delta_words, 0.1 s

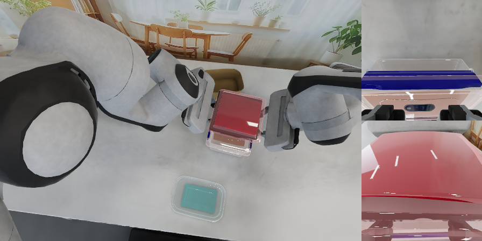R 260 651 361, -65 73 20, 28 -1 96, 55. L 113 659 405, 65 75 -14, 24 -3 97, 54. Camera 768, 1 87 49, 100 -1 0

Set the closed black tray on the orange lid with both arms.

R left 3 down 8 away 7 tipnear 1 ccw 1 open 1 L right 4 down 5 near 4 tipnear 2 cw 1 open 1
